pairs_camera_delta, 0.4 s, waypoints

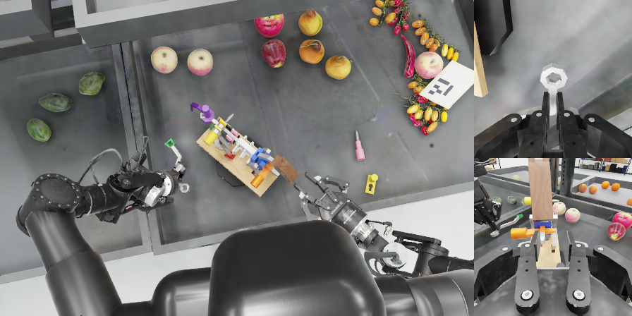R 163 60 1063, -70 -61 37, 69 -71 14, 35. L -171 68 1223, 11 0 99, -58 81 7, 10. Camera 1314, 0 -23 -97

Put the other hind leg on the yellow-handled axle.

R: position x=-10 y=-12 z=+105 rotation rx=-13.7 ry=+14.2 rz=+2.3 grip=-1 | L: position x=+8 y=-93 z=-94 rotation rx=+13.5 ry=+24.7 rz=-22.6 grip=-10
